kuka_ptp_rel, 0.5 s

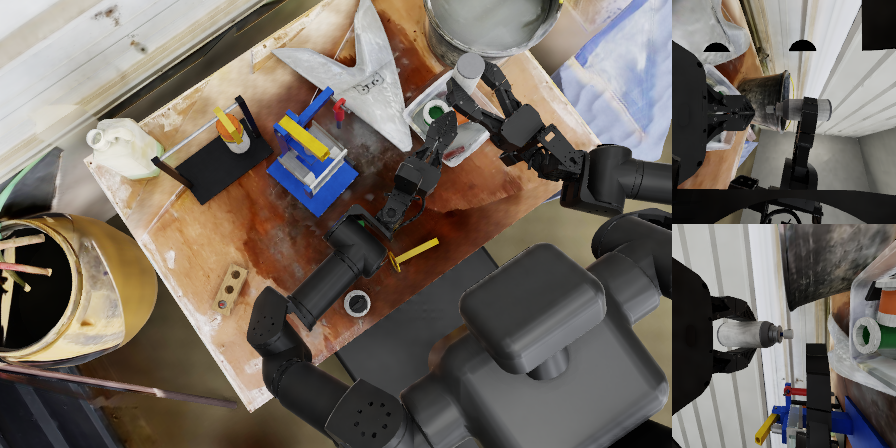R joints 52 -62 -10 -141 139 18 35, 424 -249 265, 98 17 11, -18 98 3, 50. L joints -46 26 -90 -98 47 -12 14, 386 -225 140, 45 -89 -5, -89 -45 7, 0. Camera 226 175 1210, 10 -7 -99, -57 -82 0

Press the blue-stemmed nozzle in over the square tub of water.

R: PTP_REL {A1 1.09, A2 0.38, A3 -0.89, A4 -1.16, A5 1.71, A6 -2.40, A7 3.16}
R: GRIP(7.5)
L: PTP_REL {A1 0.49, A2 -2.64, A3 0.15, A4 3.78, A5 -0.80, A6 -1.36, A7 -0.87}
